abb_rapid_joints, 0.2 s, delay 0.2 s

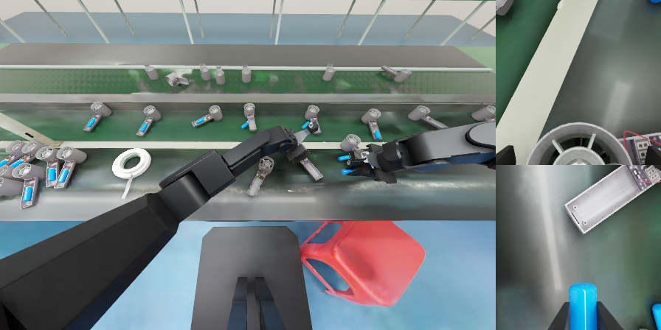R joints -76 78 105 -113 -43 35 33, 411 -313 114, 18 28 -94, 98 -9 16, 15. L joints 36 3 -57 70 29 -17 -48, 542 -196 48, 25 -67 -70, -94 -34 -1, 77. Torso joints 87. Base. Camera 217 21 511, 48 -1 -88, -1 -100 1
T_ROB_R: MoveAbsJ [-76.1,77.7,104.9,-113.0,-42.5,35.2,33.4], vmax, fine, tool0;
T_ROB_R: g_MoveTo 14.9;
T_ROB_L: MoveAbsJ [36.5,3.0,-56.8,70.3,28.9,-16.6,-48.3], vmax, fine, tool0;
T_ROB_L: g_MoveTo 76.8;
Set_torso [86.8];
Set_base [0.0,0.0,0.0];

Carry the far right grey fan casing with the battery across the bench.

T_ROB_R: g_MoveTo 0.0;
T_ROB_L: MoveAbsJ [36.5,3.0,-56.8,70.2,29.3,-16.5,-48.2], vmax, fine, tool0;
T_ROB_L: g_MoveTo 43.4;
